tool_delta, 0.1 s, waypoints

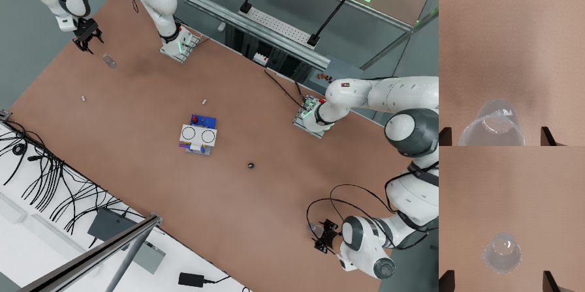R -723 818 750, 0 100 -4, -53 -4 -85, 89. L 507 918 -276, 0 100 0, -52 0 -86, 89. Camera 971, 0 98 19, 100 1 0

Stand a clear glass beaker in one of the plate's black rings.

R491500502504498500499 L498498499500500499501
